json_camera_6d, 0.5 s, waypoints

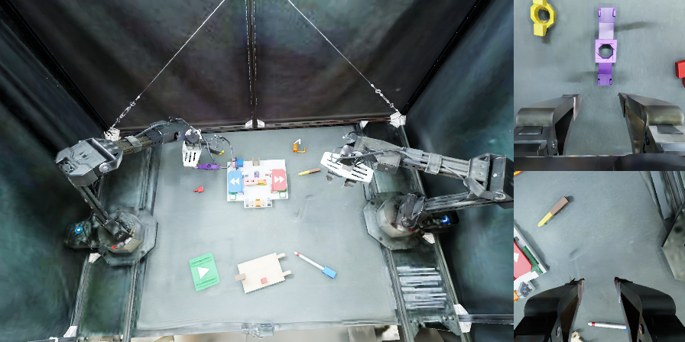R 258 39 949, -1 43 90, 90 39 -18, 33. L -234 -40 1130, 2 44 90, -3 90 -44, 41. Camera 1036, -2 -43 -90
{"right": {"position": [0.258, 0.039, 0.949], "rotation": [0.431, -0.813, 0.392, 0.902, 0.394, -0.175], "gripper": 0.033}, "left": {"position": [-0.234, -0.040, 1.130], "rotation": [0.999, 0.018, -0.030, -0.029, 0.900, -0.435], "gripper": 0.041}}

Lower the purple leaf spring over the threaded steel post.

{"right": {"position": [0.261, 0.042, 0.956], "rotation": [0.427, -0.818, 0.384, 0.904, 0.378, -0.201], "gripper": 0.034}, "left": {"position": [-0.229, -0.030, 1.132], "rotation": [1.000, 0.011, -0.026, -0.021, 0.897, -0.442], "gripper": 0.042}}
